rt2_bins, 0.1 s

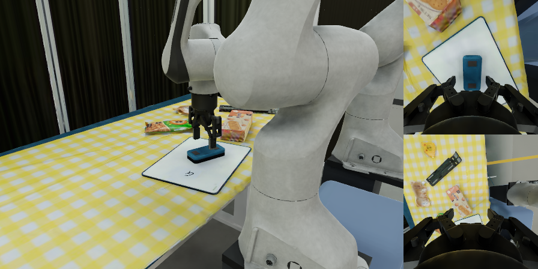R 335 -254 302, 2 -2 -100, -100 7 -2, 85. L 357 46 54, 0 0 -100, -96 27 0, 79. Camera -184 667 412, 61 -69 -38, -75 -66 0

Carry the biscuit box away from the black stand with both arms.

0 129 128 119 128 128 114 0 131 122 133 125 130 120 1
